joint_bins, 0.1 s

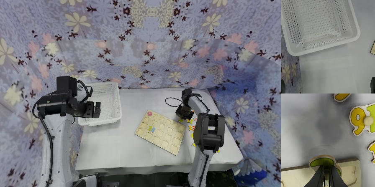R joints -2 124 97 -59 3 32, 428 -257 54, 7 -6 -100, -56 -83 1, 9. L joints 13 76 99 -84 7 11, 274 275 326, 49 0 -87, 1 -100 1, 98. Camera -54 32 845, 66 1 -75, 5 -100 3

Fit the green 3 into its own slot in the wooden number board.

135 127 125 128 129 139 0 128 128 128 128 128 128 255
